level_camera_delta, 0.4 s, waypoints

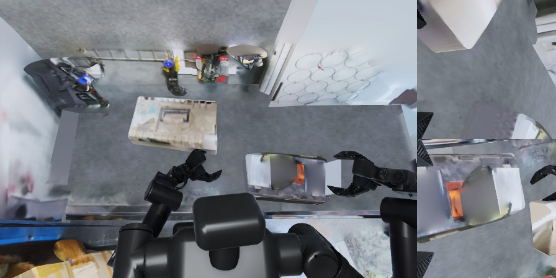R 433 953 204, -48 83 28, 29 -15 95, 103. L 31 1159 299, 67 61 42, 54 -2 -84, 103. Camera 1183, 0 95 33, 100 0 0

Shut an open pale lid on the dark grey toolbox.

R549494518497497494500 L461468497504505509500
